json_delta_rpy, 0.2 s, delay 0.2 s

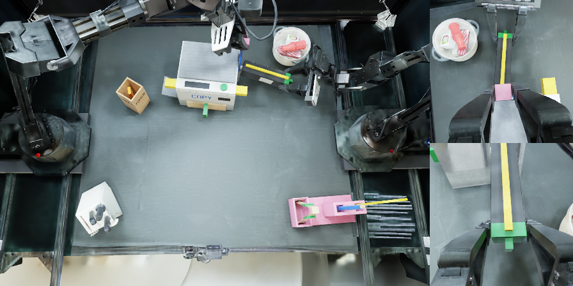R 179 -217 63, 23 87 -43, 97 -25 0, 36. L 212 -88 212, -8 -64 -76, -99 12 0, 18. Camera -236 -4 906, 25 0 -97, -1 -100 0

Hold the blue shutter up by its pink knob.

{"right": {"position": {"x": 1.0, "y": 3.3, "z": 0.6}, "grip": 0.00}, "left": {"grip": 0.00}}
